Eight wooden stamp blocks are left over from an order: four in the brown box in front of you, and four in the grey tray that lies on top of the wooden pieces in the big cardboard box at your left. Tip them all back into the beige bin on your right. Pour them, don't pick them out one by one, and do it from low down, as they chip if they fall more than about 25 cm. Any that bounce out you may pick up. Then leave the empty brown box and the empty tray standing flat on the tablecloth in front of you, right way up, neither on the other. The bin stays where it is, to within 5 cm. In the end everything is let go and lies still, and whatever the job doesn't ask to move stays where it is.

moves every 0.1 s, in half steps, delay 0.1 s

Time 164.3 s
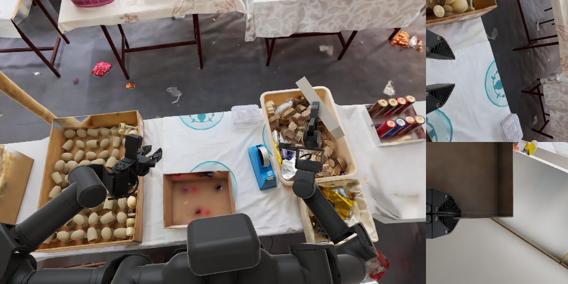C566 R603716389515465593450416477002e615731249 L444733343522569569596499471037e376676239

R507454500491488528499
R505438503489486538499
R501434510484484547499
R486438517482484550499
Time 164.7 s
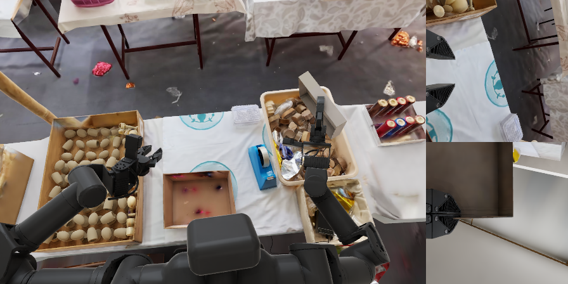C566 R604707390514479597478404483002e619727249 L444733343522569569596499471037e376676239

R477444524482484550499
R462460533478486552499
R454466537476488551499
R437480542476488551499
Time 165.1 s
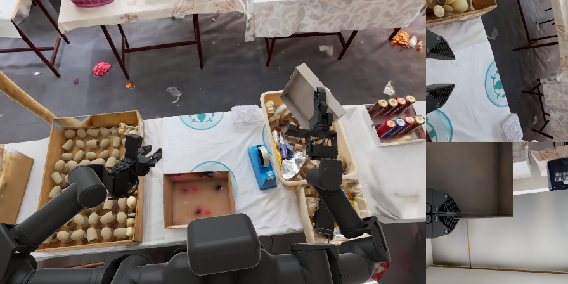C566 R599702396509502600515401501002e617727256 L444733343522569569596499471037e376676239

R424494543474490550499
R406516541474492547499
R394524538473494545499
R378540530474494543499
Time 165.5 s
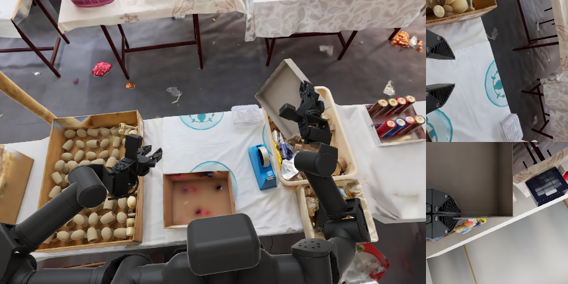C566 R585706404502524597547414521002e605729271 L444733343522569569596499471037e376676239

R372544524475496541499
R368556516475498539499
R366558511476498537499
R366564504479500536499e390518533
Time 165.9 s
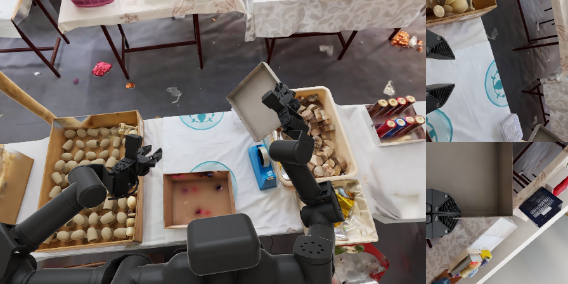C566 R562718407495540591569435533002e587732282 L444733343522569569596499471037e376676239

R367570499479500536499e387518519
R368576490480500535499
R371578485480502535499
R382590476480504535499
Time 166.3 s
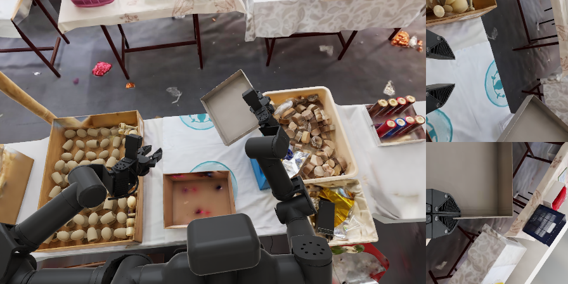C566 R540732407488550586583458536002e568735285 L444733343522569569596499471037e376676239

R389600466478504534499
R405610452479506532499e484522470
R421608446481508528499
R436612441484510525499
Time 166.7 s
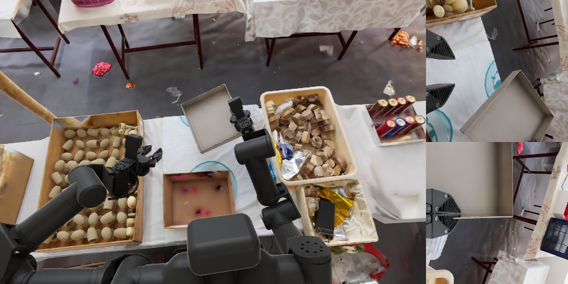C566 R522753398482559579592482534002e558740279 L444733343522569569596499471037e376676239

R440616442484512525499
R447624449489508521499
R455626459492504516499
R463614469493502510499
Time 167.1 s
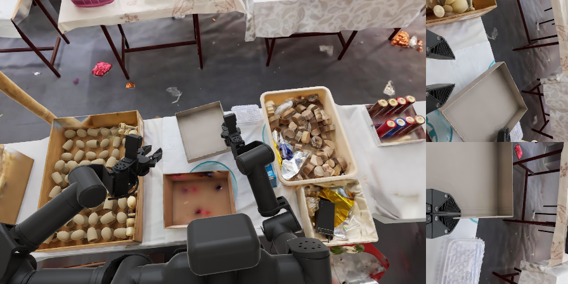C566 R515776390481562576596496527002e560745271 L444733343522569569596499471037e376676239

R468596479496498507499
R477564492498498506499e523504494
R479548491e529500502
R486520500
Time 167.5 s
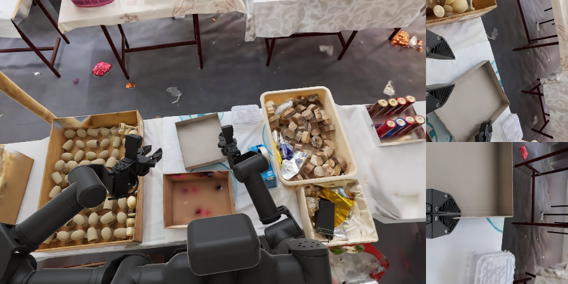C566 R512792388480563575597499526002e562747267 L444733343522569569596499471037e376676239

R487504498
R486502496
R486502496
R486502496
R486502496
R489500495
